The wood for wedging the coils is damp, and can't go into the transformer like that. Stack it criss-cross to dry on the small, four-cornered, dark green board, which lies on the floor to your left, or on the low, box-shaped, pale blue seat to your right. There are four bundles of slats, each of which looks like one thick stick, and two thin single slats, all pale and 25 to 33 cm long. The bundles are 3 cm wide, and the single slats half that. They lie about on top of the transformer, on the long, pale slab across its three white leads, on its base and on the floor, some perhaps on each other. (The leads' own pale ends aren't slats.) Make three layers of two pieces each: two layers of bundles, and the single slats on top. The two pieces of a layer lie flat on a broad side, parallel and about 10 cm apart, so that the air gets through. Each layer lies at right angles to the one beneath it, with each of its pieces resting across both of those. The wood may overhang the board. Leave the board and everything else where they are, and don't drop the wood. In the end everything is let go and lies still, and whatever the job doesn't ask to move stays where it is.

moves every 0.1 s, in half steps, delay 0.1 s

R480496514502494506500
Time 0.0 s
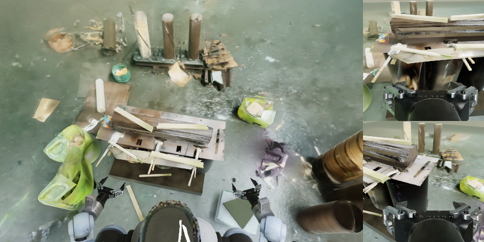C560 R575778326481557580597497526103e565743180 L410781329524557578596500471104e418744182

R457494528504488511500
R433490544507482519500e557512531
R420490553509478522500e571516543
R409490558504474522500
R400488563503472525500
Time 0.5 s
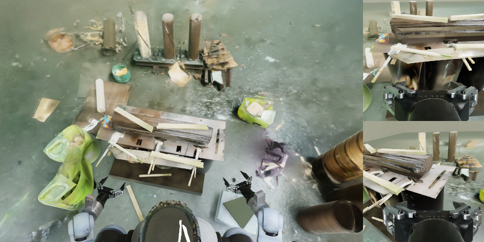C560 R558775337459548578591510541103e576747189 L410781329524557578596500471104e418744182

R393484562501470525490
R395488555498468522490e582524599
R391486552495466521484e593512611
R394490546494466517489
R393490544490464513484
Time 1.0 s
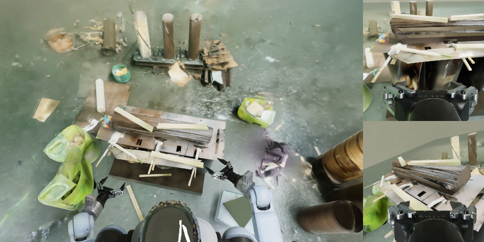C560 R530771350430538561571528564087e594753216 L410781329524557578596500471104e418744182

R392486543489462511489e561502650
R399486538493462503484e564482656
R407498532493462492489
R418498522496462484484
R431498516502466478489e554418648
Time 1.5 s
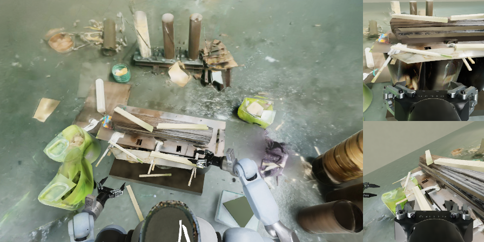C560 R504769358415542530546534582066e607749251 L410781329524557578596500471104e418744182

R449502507506472472490e548406627
R460506503509474468495
R467508498511476468500
R470512499514478464500e515392597
R477516496513482467500e508398585
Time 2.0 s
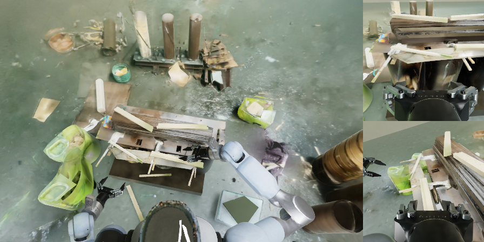C560 R493771358424563516533516593057e614729280 L410781329524557578596500471104e418744182

R479516495514484471500
R485524495512486476500
R487524494510488481500
R496526500507492484500
R497522499505494490500e493466526
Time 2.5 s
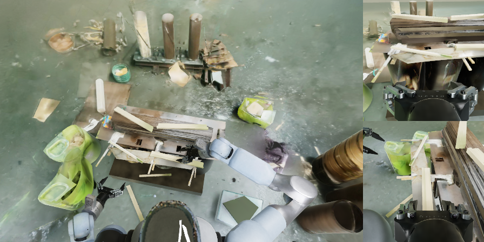C560 R489776357436575515524502597057e613713294 L410781329524557578596500471104e418744182

R500512500502498495500
R501504502
hold
hold
hold
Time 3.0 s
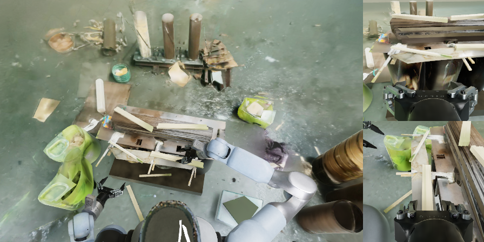C560 R489778357437576515523500597057e612710297 L410781329524557578596500471104e418744182

hold
R497522497500498500500
R493542492
R494550491
R498542494499498498500e494490513
R500528500e495476515
R501514502
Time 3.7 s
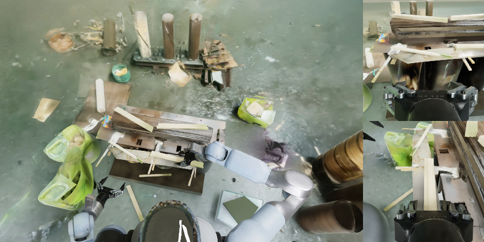C560 R488787356438577514522500598057e611711298 L410781329524557578596500471104e418744182

R501506502500500500460
R500502500501500502460
R500500500501500502460
R502502499500500500472
R502502499500500500472
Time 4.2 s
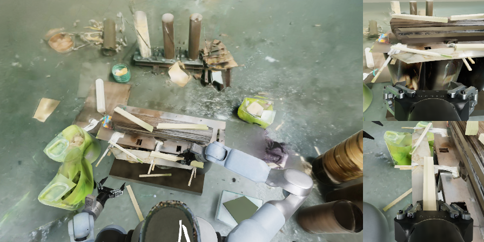C560 R488788357437576514522500598029e611709299 L410781329524557578596500471104e418744182

R502502499500500500472
R502486499
R502472499
R498438501e506456504
R494414502e507442506
R498440505
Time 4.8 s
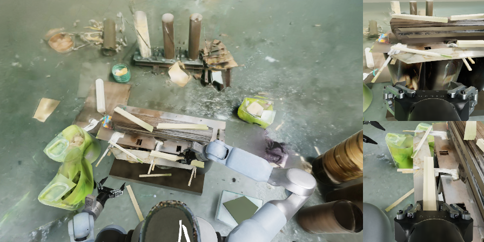C560 R488778356437577514522501597029e612705299 L410781329524557578596500471104e418744182

R498480501
hold
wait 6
R510484483494494502490 L500526496497498499500
R519472467488490503490 L501550491495494498500
R538478444484486504490 L500584485490492495500e487478488
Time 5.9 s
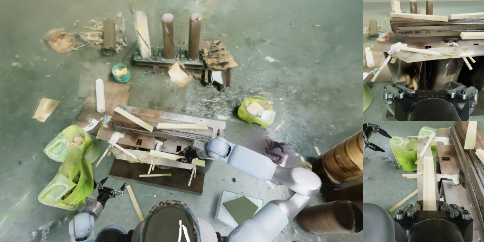C560 R490773352436576508518505598029e615699296 L410786328523559578596500472104e418744182

R548492421483484505490e530464456 L502600482489490494500e474476489
R561508405480484504490e534470446 L504622473484490493500
R561510394477482503490 L506628472484490493500
R563520393479484502490 L503628475486488493490e488508509
R562524396480484504490 L504628477486486493490e481508512
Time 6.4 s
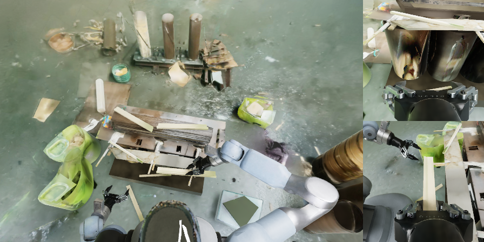C560 R504773328434573484502523597029e622694284 L409813324518565574598493483102e417744182

R566540401479488502490 L506632472484486493484
R569554408478492500490 L509628473484486493489
R567572420481498501490 L507628474485484495484e499528524
R567586435486502501490 L506626476485484495489e491526527
R565602453487510499490 L510630470483484496485
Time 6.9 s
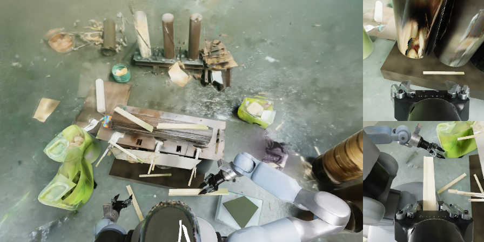C560 R521787306433568469496538592029e627696271 L410845317511574567599487498078e417749187

R561610469489514500490 L509628473484482498490
R559618485493518498490e500534485 L511628472484482498485e508540538
R561622495495520498490e498540490 L509626473484480498489e498538544
R560618500499524498490 L508626471482482498490
R564618498501526497490 L511628472480480497495
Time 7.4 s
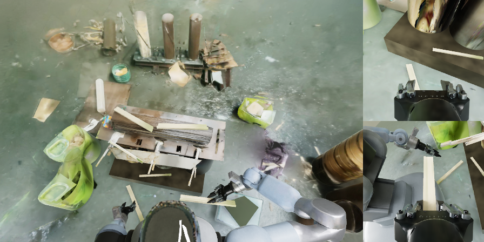C560 R535815304429566477510542590029e627702267 L411876311501582557598487516059e420759197

R572612491503528497490 L511626474480476497500
R579610488505530496490 L512626476480476499500e515548570
R586606483509534494490 L513618478480478499500e501542573
R593604478512536491490e502526467 L509608479482482498500
R595592473511536489490e503522464 L506590487486484497500
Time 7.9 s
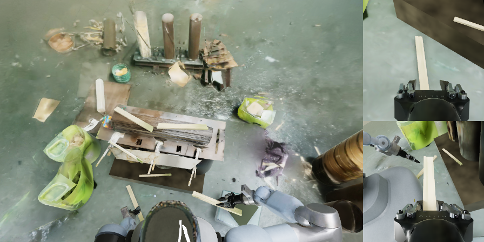C560 R553841302427569504536534587029e627708263 L412906305492590542592491537057e425770212

R596582477512538487490 L506578487486486497500
R593576478514538486490 L499556492491488499500e489518554
R590574471513536484490 L500540496493490498500e480512542
R582574468511534485490 L500522494
R575574472511536485490 L501508502
